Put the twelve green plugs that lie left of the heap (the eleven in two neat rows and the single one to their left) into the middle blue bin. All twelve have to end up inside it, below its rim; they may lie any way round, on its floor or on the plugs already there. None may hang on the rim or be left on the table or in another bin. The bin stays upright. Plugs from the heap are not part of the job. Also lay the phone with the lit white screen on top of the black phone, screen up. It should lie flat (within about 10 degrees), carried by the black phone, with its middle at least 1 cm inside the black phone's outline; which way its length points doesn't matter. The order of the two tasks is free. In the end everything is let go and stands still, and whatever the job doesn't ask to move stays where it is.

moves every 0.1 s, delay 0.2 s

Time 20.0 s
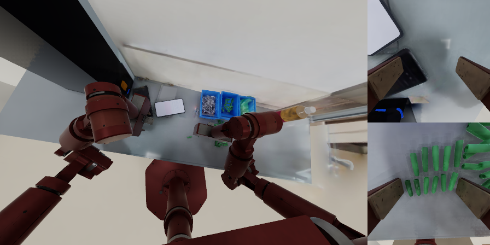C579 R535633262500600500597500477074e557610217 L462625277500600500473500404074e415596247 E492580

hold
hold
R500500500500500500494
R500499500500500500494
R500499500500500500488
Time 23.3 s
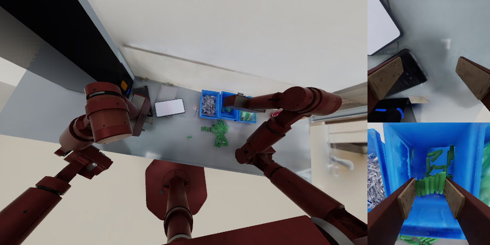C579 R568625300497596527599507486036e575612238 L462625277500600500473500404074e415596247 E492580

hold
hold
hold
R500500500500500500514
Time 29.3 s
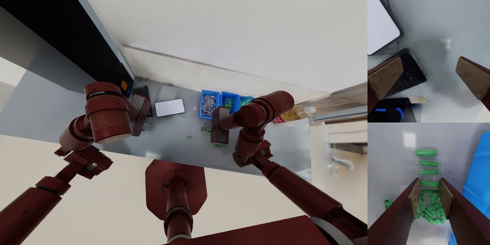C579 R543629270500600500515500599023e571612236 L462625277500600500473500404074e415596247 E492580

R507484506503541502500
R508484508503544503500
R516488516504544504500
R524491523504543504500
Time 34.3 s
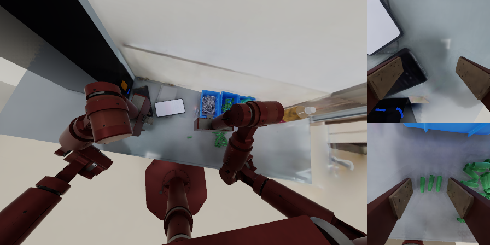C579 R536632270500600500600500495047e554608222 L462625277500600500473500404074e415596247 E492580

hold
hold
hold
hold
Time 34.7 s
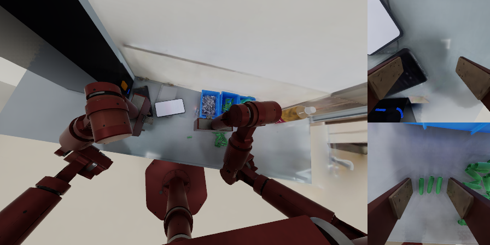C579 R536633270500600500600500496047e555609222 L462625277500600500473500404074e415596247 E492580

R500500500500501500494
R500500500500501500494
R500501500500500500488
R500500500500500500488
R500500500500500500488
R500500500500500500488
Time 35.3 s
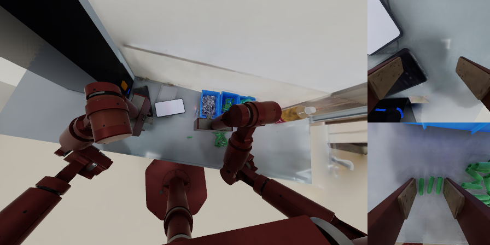C579 R536633270500600500600500495034e555609222 L462625277500600500473500404074e415596247 E492580

R500500500500500500488
R500500500500500500488
R500500500500500500490
R500500500500500500490
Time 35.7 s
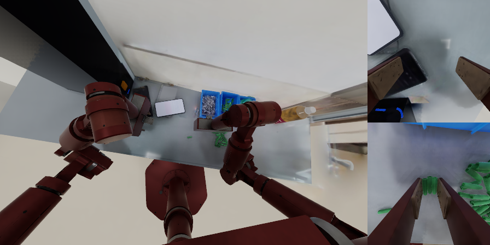C579 R536633270500600500600500495019e555609222 L462625277500600500473500404074e415596247 E492580

R500500500500500500494
R500500500500500500494
R500496500500500500494
R500491500500500500504
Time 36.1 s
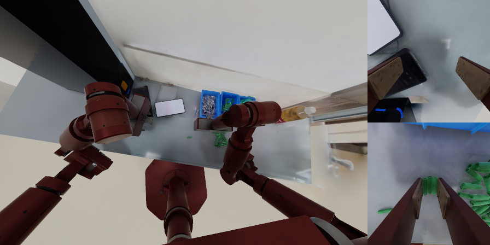C579 R536633270500600500600500495018e555609222 L462625277500600500473500404074e415596247 E492580

R505480505504502501500
R511470509508503501500
R524471518510504501500
R535475526510505502500
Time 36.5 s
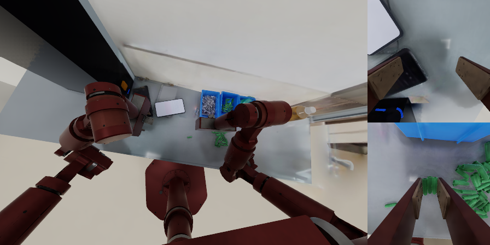C579 R537627271499600503600501493018e555608226 L462625277500600500473500404074e415596247 E492580

R543485531507504501500
R549494535505503500500
R546503533503503500500
R540508529503503501500
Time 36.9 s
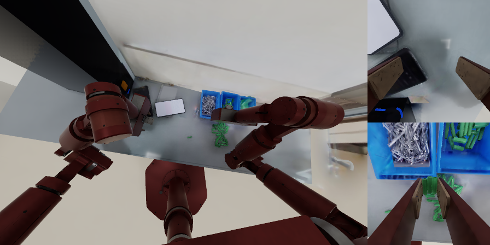C579 R553618282498599516599504488018e562609236 L462625277500600500473500404074e415596247 E492580

R526515521e511504496
R516521515e504505488
R508518508
R504512504
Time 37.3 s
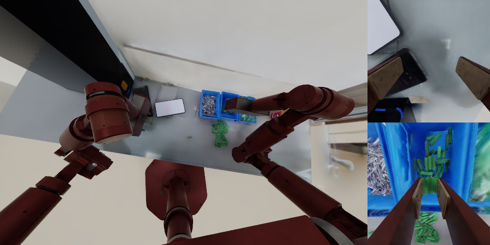C579 R568623294498598520599505485018e570610240 L462625277500600500473500404074e415596247 E492580

R502506502
hold
hold
hold
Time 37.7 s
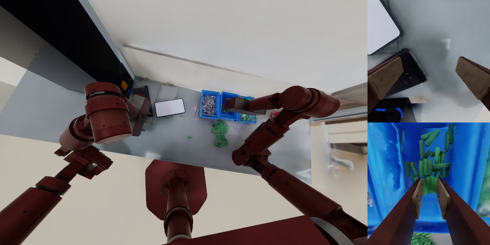C579 R569627296497598519599505485018e571611237 L462625277500600500473500404074e415596247 E492580

R500500500501500500514
R500500500501500500507
hold
hold
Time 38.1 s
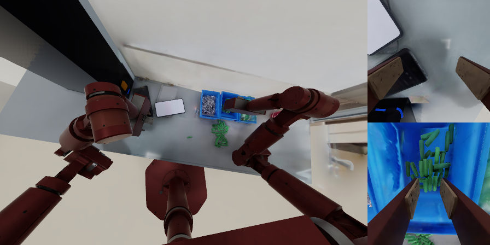C579 R569627296497598520599505486027e571611237 L462625277500600500473500404074e415596247 E492580

hold
hold
hold
R498495498
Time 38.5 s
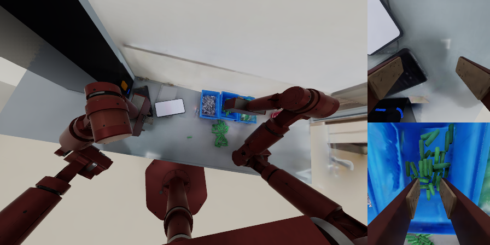C579 R569627296497598520599505486025e571611237 L462625277500600500473500404074e415596247 E492580

R497490496
R491483490499496499500
R484478485498492499500
R473484478498482497500
R463491471498473495500
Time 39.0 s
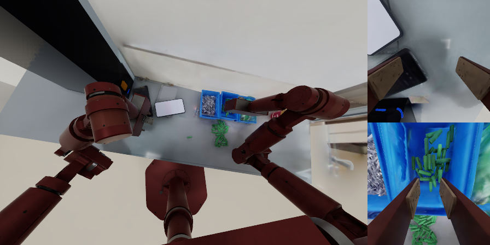C579 R566622292497598519599505489025e570610239 L462625277500600500473500404074e415596247 E492580

R458498468497467495500
R457502468496464494500
R464508473495462495500e485499488
R471512479493460496500e489500490
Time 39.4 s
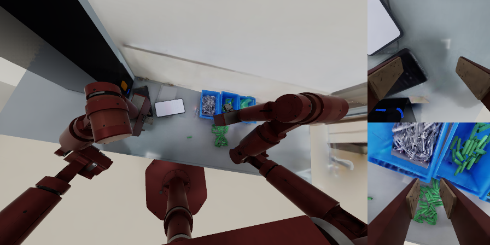C579 R551619280498599514595498532025e566609240 L462625277500600500473500404074e415596247 E492580

R474514481493460496500
R475514483493459497500
R470512482496460498500
R465509480499461499500
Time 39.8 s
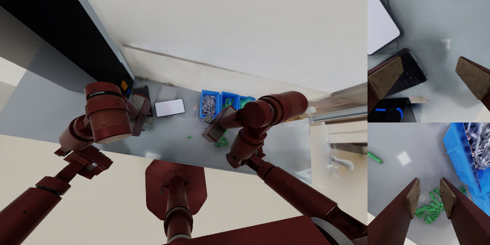C579 R538624270499600502558499582025e563609236 L462625277500600500473500404074e415596247 E492580

R464507479500463500500e486498487
R465506480500467500500e485498486
R474504485500477500500
R484503491500485501500
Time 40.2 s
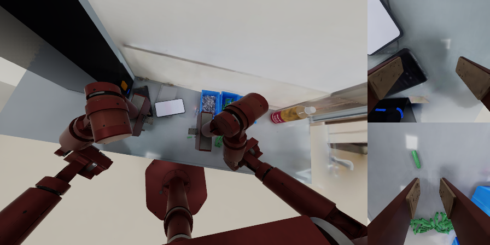C579 R523628262500600500503500600025e560609234 L462625277500600500473500404074e415596247 E492580

R493502495500493501500
R498500499e497500496
hold
hold
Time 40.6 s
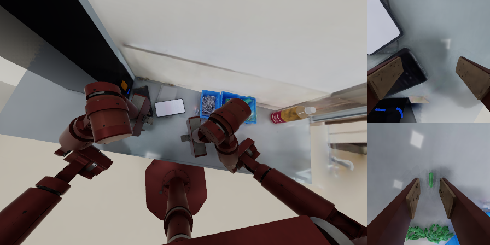C579 R517629259500600500484500599025e557609232 L462625277500600500473500404074e415596247 E492580

hold
hold
R500502500
R499504501500499500500
R499506502
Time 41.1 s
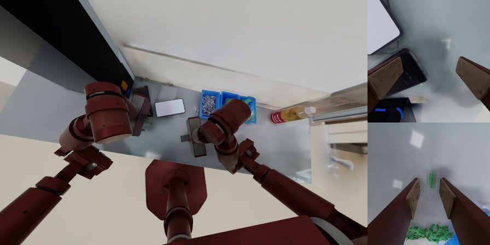C579 R517629258500600500484500599025e557609231 L462625277500600500473500404074e415596247 E492580

R499507502500499500500
R499506501e497501489
R500506500e495501487
R500505499
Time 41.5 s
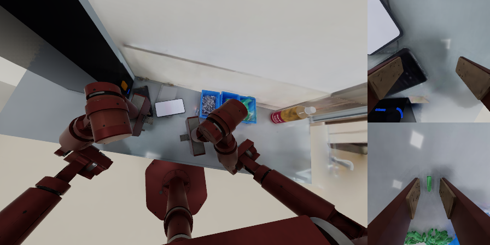C579 R517632259500600500482500598025e557609230 L462625277500600500473500404074e415596247 E492580

R500503499
hold
hold
hold
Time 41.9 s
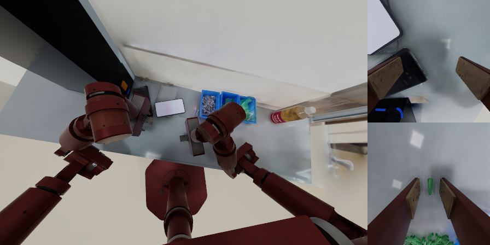C579 R516633259499600500482500598025e557610227 L462625277500600500473500404074e415596247 E492580

hold
R500500500500500500494
R500500500500500500494
R500500500500500500488
R500500500500500500489
R500500500500500500492
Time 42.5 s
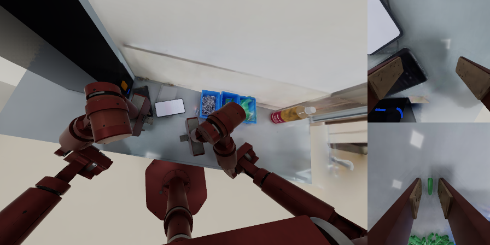C579 R516633259500600500482500598017e557610227 L462625277500600500473500404074e415596247 E492580

R500500500500500500493
R500500500500500500495
R500500500500500500496
hold
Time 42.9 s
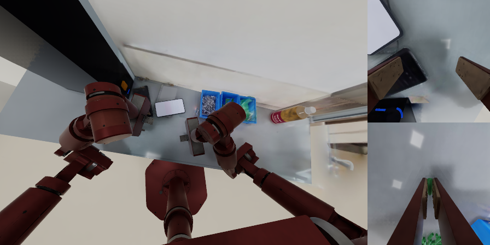C579 R516633259500600500482500598005e557610227 L462625277500600500473500404074e415596247 E492580

R500496500500500500504
R500493501
R508488505500507500500
R516485509500515500500
R528487516500528500500e498498502
R540490522500539499500e501499502
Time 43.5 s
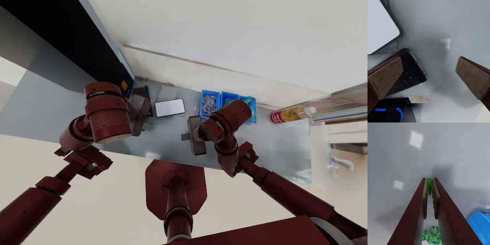C579 R519630260500600499490500599005e556609229 L462625277500600500473500404074e415596247 E492580

R541491522501543500500
R538490523503544502500
R532488521506544503500
R525485518508544504500
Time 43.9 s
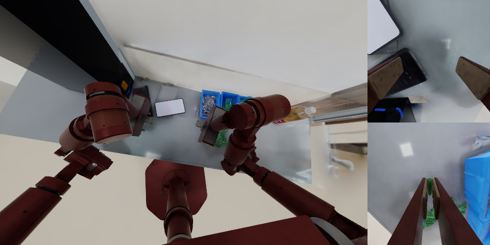C579 R534625270499600502547499588005e556608230 L462625277500600500473500404074e415596247 E492580

R528487521508541505500
R533491527507538506500
R539495532505536507500
R543498535504535507500
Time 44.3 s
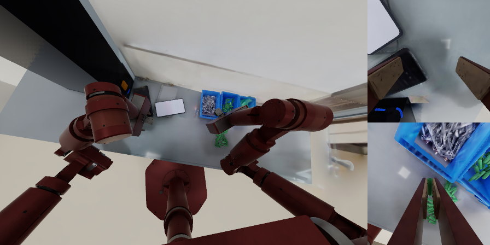C579 R545620277497599512588496548005e555607231 L462625277500600500473500404074e415596247 E492580

R537503533504529505500
R527509529504522504500e515504508
R512515522504512503500e518510497
R502520515504504501500
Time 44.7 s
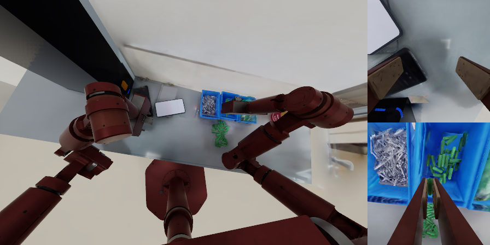C579 R563620293497598522600505494005e557606235 L462625277500600500473500404074e415596247 E492580

R498516508503502501500
R497511504e516508495
R498506502e516507501
R501502501
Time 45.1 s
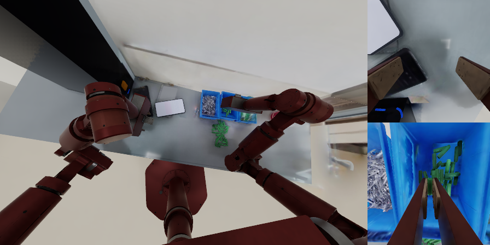C579 R565626299497596527599507486005e561609232 L462625277500600500473500404074e415596247 E492580

hold
hold
R500500500500500500514 L500500500500500500478
R500500500500500500507 L500500500500500500478
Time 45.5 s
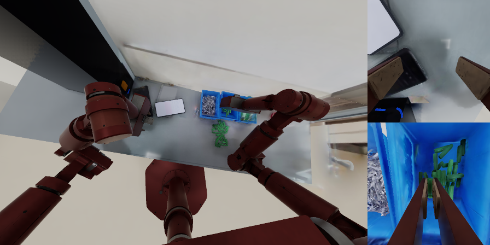C579 R565627300497596527599508485005e565610233 L462625277500600500473500404074e415596247 E492580

L500500500500500500493
hold
hold
hold
